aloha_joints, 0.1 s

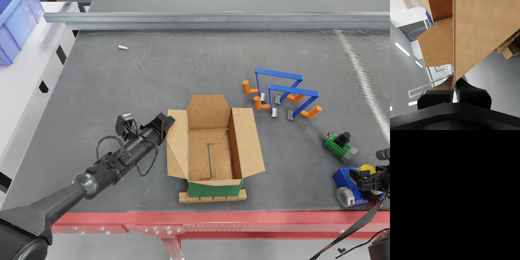R joints -66 87 -50 54 53 -100, 258 -523 91, 67 3 -74, -3 100 1, 61. L joints -26 103 -60 27 -27 -94, 442 23 161, 75 -62 -24, 1 37 -93, 3. Camera 0 -9 746, 57 -5 -82, -10 -99 -1
[-0.453, 1.798, -1.039, 0.476, -0.468, -1.643, 0.03, -1.158, 1.524, -0.878, 0.946, 0.923, -1.744, 0.74]

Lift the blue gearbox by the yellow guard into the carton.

[-0.453, 1.798, -1.039, 0.476, -0.468, -1.643, 0.00, -1.151, 1.525, -0.869, 0.951, 0.906, -1.765, 0.62]
